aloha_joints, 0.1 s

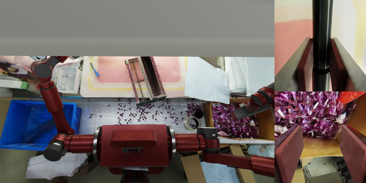R joints 95 48 -73 -115 123 107 9, 174 -643 225, -14 -44 -89, 32 -87 38, 36. L joints -39 85 41 -56 -136 80 -118, 669 235 208, 17 -2 -98, 97 -14 18, 14. Torso joints 386. Base. Camera 89 -13 1036, 28 0 -96, -1 -100 0
[-0.689, 1.478, 0.707, -0.978, -2.380, 1.391, -2.053, 0.15, 1.664, 0.838, -1.273, -1.999, 2.148, 1.860, 0.158, 0.40, 0.386, 0.000, 0.000, 0.000]

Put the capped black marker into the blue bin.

[-0.689, 1.478, 0.707, -0.978, -2.380, 1.391, -2.053, 0.00, 1.664, 0.838, -1.273, -1.999, 2.148, 1.860, 0.158, 0.39, 0.386, -0.010, -0.002, -0.005]
